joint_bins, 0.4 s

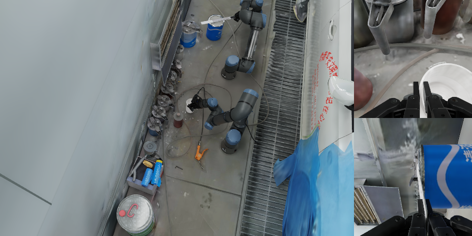R joints -190 -136 -67 -160 150 -93, 0 -921 208, 94 34 2, 2 1 -100, 3. L joints -114 -93 -147 12 91 -2, 375 78 121, 63 -26 -74, -39 -92 -1, 8. Camera 433 1405 2482, 1 -45 -89, -100 -7 2

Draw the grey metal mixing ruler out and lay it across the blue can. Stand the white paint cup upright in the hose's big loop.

128 128 128 128 128 128 82 128 128 128 127 129 127 87
